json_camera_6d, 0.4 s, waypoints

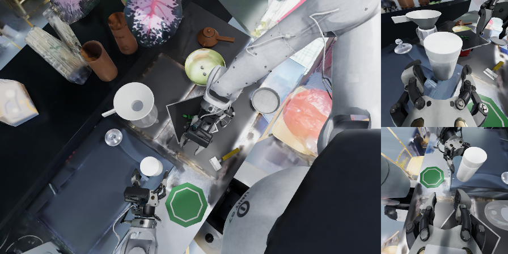R -3 74 705, -45 84 29, -86 -50 11, 44. L -133 154 732, 7 -91 42, 100 7 -2, 90. Camera 885, 0 -24 -97
{"right": {"position": [-0.003, 0.074, 0.705], "rotation": [-0.240, 0.204, -0.949, -0.861, -0.496, 0.111], "gripper": 0.044}, "left": {"position": [-0.133, 0.154, 0.732], "rotation": [0.009, -0.419, -0.908, 0.997, 0.071, -0.023], "gripper": 0.090}}

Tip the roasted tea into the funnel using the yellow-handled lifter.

{"right": {"position": [0.149, 0.092, 0.779], "rotation": [-0.474, 0.207, -0.856, -0.659, -0.728, 0.189], "gripper": 0.042}, "left": {"position": [-0.185, 0.224, 0.683], "rotation": [-0.066, -0.411, -0.909, 0.937, -0.340, 0.086], "gripper": 0.090}}
